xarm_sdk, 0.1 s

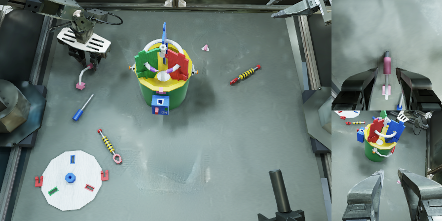R 139 -219 309, -9 84 -53, 91 28 30, 22. L 171 258 28, -5 1 -100, -33 -94 1, 35. Camera -374 3 836, 44 2 -90, 3 -100 -1
right.set_servo_cartesian([138.7, -219.1, 309.3, 150.4, -52.5, 131.4])
right.set_gripper_position(291)
left.set_servo_cartesian([170.6, 258.2, 28.5, 179.7, 2.9, -19.4])
left.set_gripper_position(467)

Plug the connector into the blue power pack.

right.set_servo_cartesian([138.6, -219.1, 309.3, 150.6, -52.5, 131.3])
right.set_gripper_position(289)
left.set_servo_cartesian([170.4, 258.2, 28.4, 180.2, 3.1, -19.5])
left.set_gripper_position(0)
